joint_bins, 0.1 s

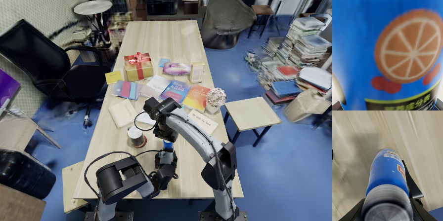R joints 41 114 117 -89 8 63, 305 -13 202, 14 -5 -99, -38 -93 -1, 41. L joints -59 111 28 61 -47 -16, 300 -13 65, 95 -17 -26, -18 -98 0, 62. Camera -83 -16 877, 63 1 -78, 0 -100 -2

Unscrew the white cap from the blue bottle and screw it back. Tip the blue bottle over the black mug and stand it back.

127 125 124 132 126 101 0 128 128 128 128 127 128 56
